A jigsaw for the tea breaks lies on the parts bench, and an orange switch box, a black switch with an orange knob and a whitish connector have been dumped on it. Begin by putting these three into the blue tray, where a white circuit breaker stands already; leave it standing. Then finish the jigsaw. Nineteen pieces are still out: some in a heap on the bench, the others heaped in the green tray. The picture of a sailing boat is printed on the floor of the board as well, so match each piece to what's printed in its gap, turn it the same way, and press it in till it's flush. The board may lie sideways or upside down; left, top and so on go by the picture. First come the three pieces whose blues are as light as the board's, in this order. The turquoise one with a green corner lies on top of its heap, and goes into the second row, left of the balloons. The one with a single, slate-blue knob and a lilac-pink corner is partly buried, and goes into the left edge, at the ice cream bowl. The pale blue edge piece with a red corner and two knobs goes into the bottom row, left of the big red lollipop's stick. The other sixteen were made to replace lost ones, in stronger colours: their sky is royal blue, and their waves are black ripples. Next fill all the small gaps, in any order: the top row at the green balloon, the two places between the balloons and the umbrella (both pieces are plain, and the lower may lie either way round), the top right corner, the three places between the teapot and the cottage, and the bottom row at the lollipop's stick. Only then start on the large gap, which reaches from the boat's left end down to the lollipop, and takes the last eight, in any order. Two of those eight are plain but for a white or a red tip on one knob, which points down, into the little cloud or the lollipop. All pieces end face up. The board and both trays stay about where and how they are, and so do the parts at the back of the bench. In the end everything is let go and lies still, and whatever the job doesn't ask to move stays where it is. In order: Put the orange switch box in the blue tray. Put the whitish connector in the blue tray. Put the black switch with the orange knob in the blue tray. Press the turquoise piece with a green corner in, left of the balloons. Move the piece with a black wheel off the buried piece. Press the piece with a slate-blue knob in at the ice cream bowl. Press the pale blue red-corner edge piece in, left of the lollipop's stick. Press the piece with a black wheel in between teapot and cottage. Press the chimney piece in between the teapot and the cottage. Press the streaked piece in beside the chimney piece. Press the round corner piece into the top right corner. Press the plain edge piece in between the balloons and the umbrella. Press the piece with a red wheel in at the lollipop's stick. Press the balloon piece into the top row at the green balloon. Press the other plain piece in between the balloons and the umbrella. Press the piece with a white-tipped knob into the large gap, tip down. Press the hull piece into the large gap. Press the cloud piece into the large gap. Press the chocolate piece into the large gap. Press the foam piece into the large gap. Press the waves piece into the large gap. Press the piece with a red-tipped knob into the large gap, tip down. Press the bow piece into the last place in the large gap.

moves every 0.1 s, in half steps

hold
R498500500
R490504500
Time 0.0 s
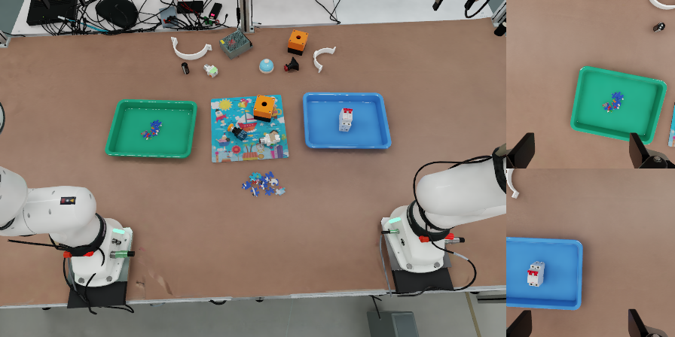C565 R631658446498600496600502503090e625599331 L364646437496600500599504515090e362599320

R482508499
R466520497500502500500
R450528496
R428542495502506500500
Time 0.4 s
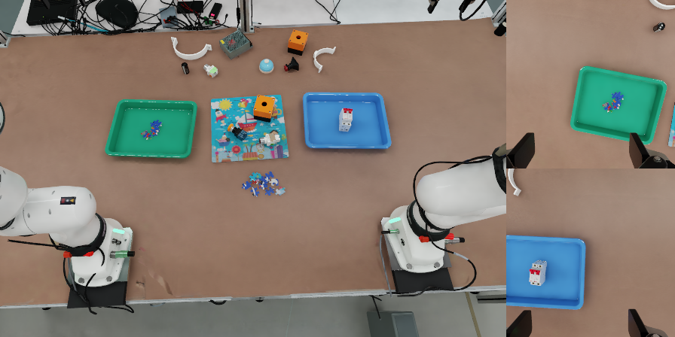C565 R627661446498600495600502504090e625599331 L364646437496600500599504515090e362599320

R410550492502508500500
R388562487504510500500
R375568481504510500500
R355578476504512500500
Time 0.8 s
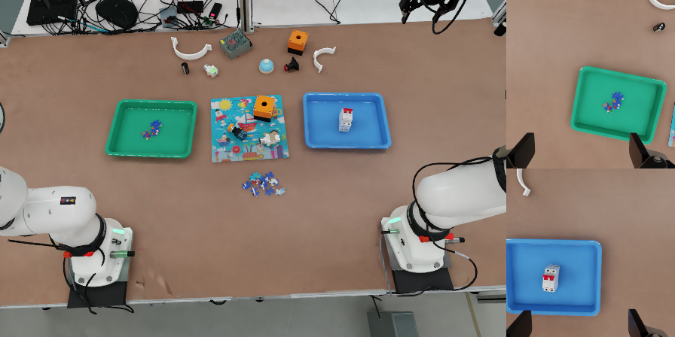C565 R611671446499600495600501501090e622599330 L364646437496600500599504515090e362599320

R343584471504512500500
R329592469504514500500
R319600468504516502500
R311606472504516502500
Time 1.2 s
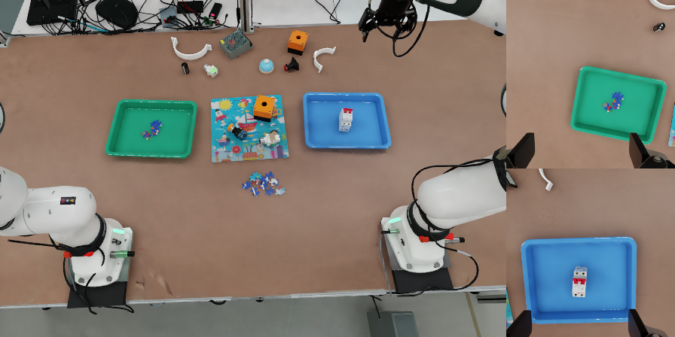C565 R585685442500600497600500495090e619599331 L364646437496600500599504515090e362599320

R305612477504516502500
R301616481502516502500
R298618485502516502500
R304614489502516500500
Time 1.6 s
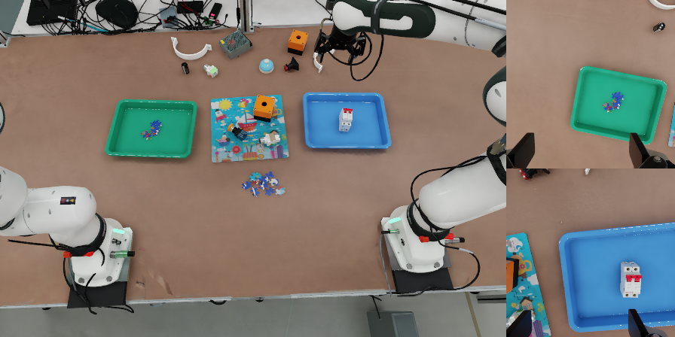C565 R554703436499600497599501488090e612602338 L364646437496600500599504515090e362599320

R310610496502514498500
R320600502504514496500
R325594508504512496500
R339586513504512498500
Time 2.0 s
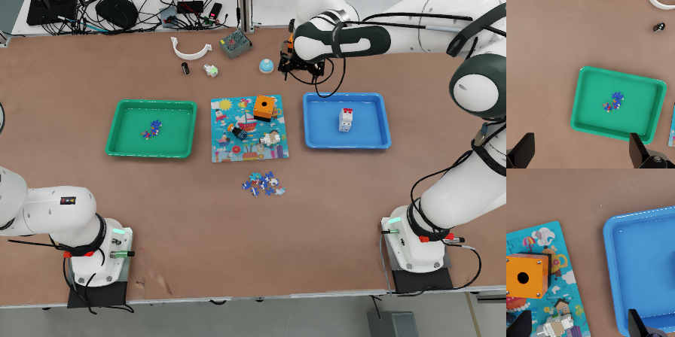C565 R527719432499600498599500483090e602609350 L364646437496600500599504515090e362599320

R349580513504512498500
R369568516504510498500
R383560517504510498500
R403548518506508498500
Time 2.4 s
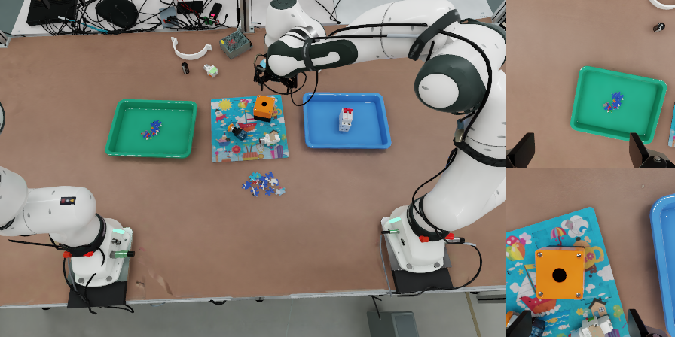C565 R508731431499600497598500479090e592618359 L364646437496600500599504515090e362599320

R421540519506508498500
R441528519506506498500
R457520520506506498500
R473512521506504498500
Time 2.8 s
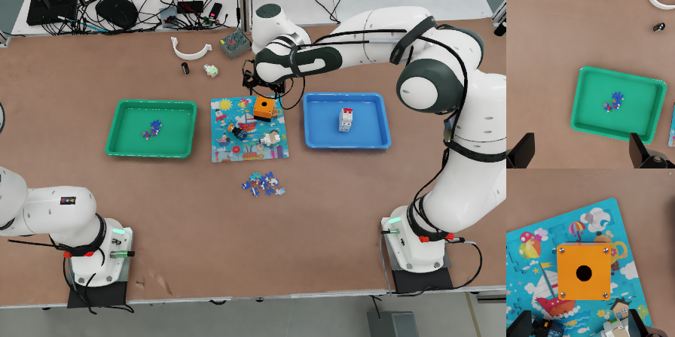C565 R499736431499600497597500477090e586624362 L364646437496600500599504515090e362599320

R483506519506504498500
R491502518506502496500
R495498516506502496500
R495498516506502496500
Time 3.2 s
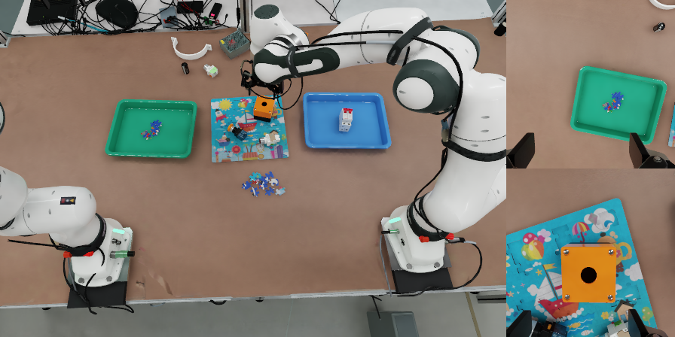C565 R498737431499600497597501477090e585625363 L364646437496600500599504515090e362599320

R495498514506502496500
R495498514506502496500
R496500510
R498500506
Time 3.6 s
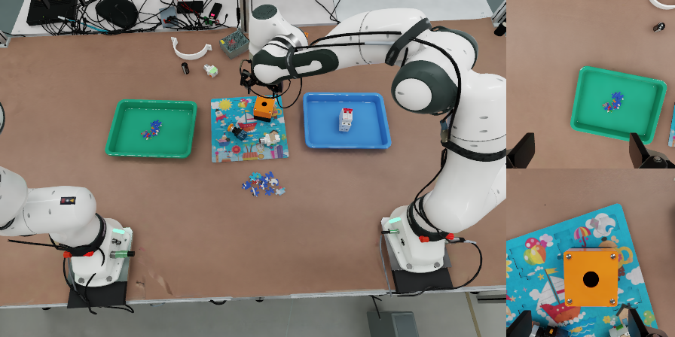C565 R497737433500600500597500476090e585625363 L364646437496600500599504515090e362599320

hold
hold
hold
hold
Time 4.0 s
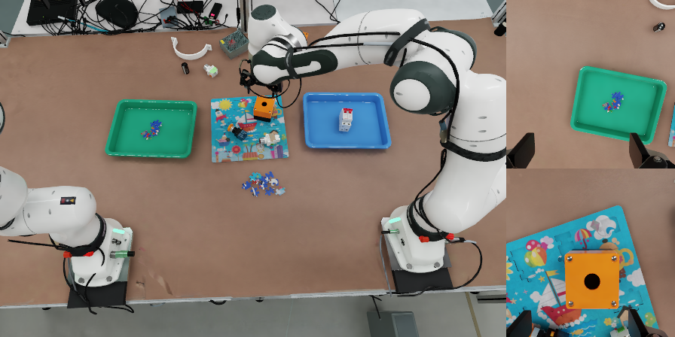C565 R497737433500600500597500476090e584626363 L364646437496600500599504515090e362599320

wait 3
R508524504
R514548511
R519572517
R519584521
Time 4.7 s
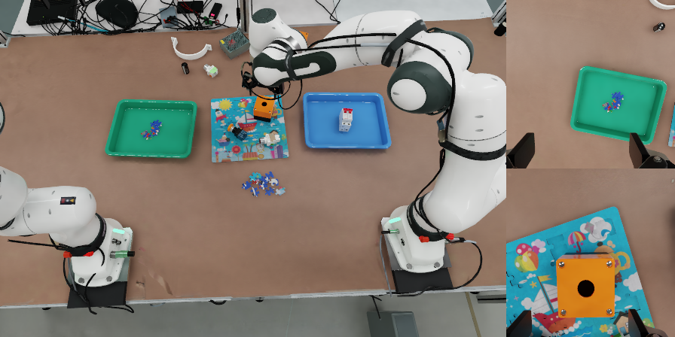C565 R499742434502600499597498475090e584628365 L364646437496600500599504515090e362599320

R511568517
R506560508
R502550504
R500538502
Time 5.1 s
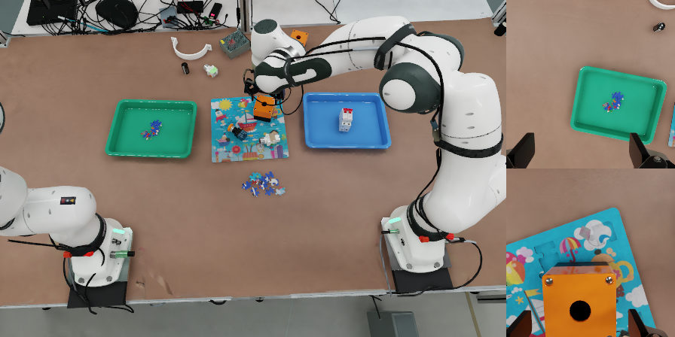C565 R501752436502600499597498475090e582632367 L364646437496600500599504515090e362599320

R500534502
R500532502
R500530502
R500526502
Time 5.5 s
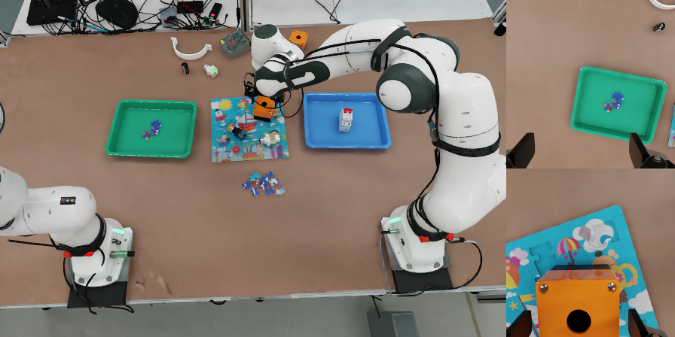C565 R501756436502600499597498475090e581634368 L364646437496600500599504515090e362599320

R500524502
R500520502
R498518502
R498518502
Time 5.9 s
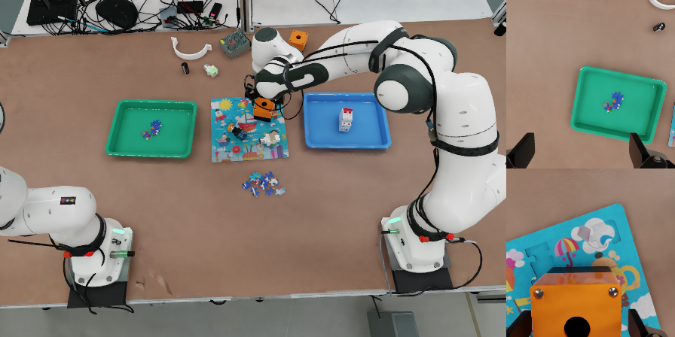C565 R501759436502600499597498475090e581635369 L364646437496600500599504515090e362599320

R498516502
R498512504
R498510504
R498506504
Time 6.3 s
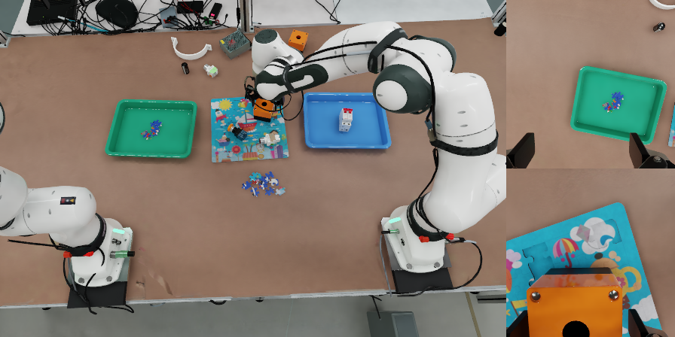C565 R501760436502600498597498475090e581636370 L364646437496600500599504515090e362599320

R498504504502500504470
R498504504502500504470
R496504502502500504472
R498504500502500504487
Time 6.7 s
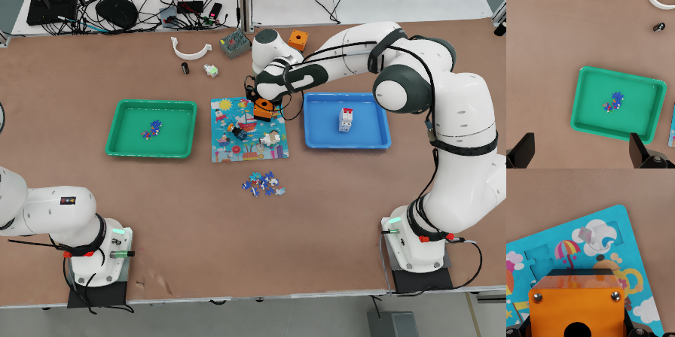C565 R501760436501600499597499475073e581636370 L364646437496600500599504515090e362599320

R500504498502500502487
R500504496500500502487
R502504496
R502504496
R502504496
R502504496
R502504496
R502504496
R502504496
R502504496
R502504496
R502504496
R502504496
R502504496
R502504496
R502504496
R502504496
R502504496
R502504496
R502500496
R502494496
R504484496
R504474496
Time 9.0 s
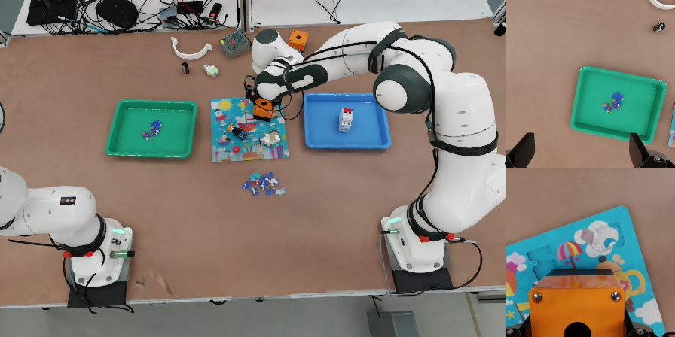C565 R500760437500600500597500475073e581636369 L364646437496600500599504515090e362599320

R512460495500502500490
R520448493500506500490
R536436492498510500490
R548430490498516500490
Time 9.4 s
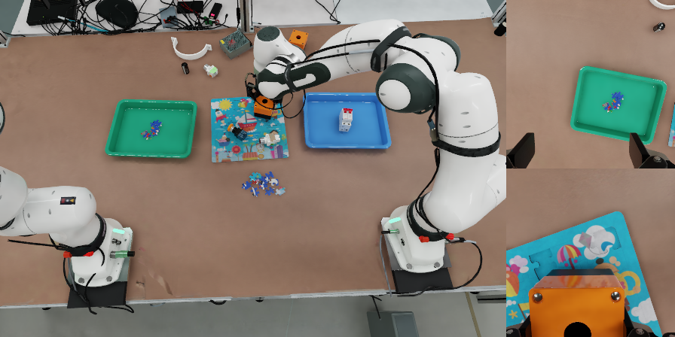C565 R502757438500600501596500474073e582633368 L364646437496600500599504515090e362599320

R571426487496526500490
R585426484496532500490
R605426479494540502490
R617428477494544502490
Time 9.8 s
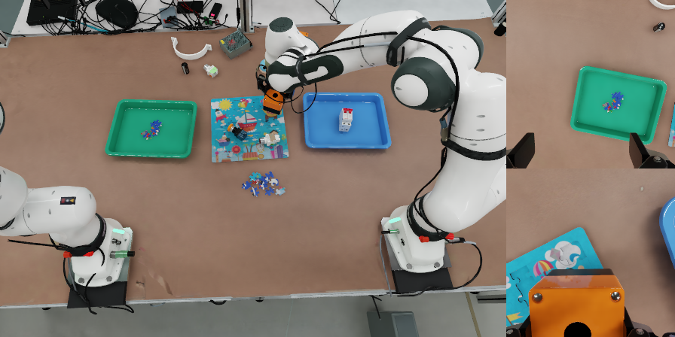C565 R513749439501600502592499460073e588625364 L364646437496600500599504515090e362599320

R633428474494550504490
R643428474496554504490
R653428471496560504490
R660426469498562504490
